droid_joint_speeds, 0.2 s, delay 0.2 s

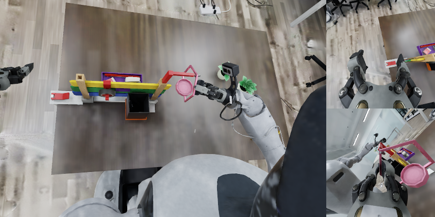R joints 103 45 -110 -102 27 -35 48, 371 -88 286, 20 97 16, 60 1 -80, 6. L joints 148 -20 -146 -108 11 -10 -24, 435 489 269, 81 -16 -56, -19 -98 0, 86. Camera 141 208 875, 24 -26 -94, -6 -96 26

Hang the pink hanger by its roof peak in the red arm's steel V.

[0.01, 0.00, 0.00, 0.00, 0.00, 0.00, 0.01, 0.77, 0.00, 0.00, 0.00, 0.00, 0.00, 0.00, 0.00, 0.29]
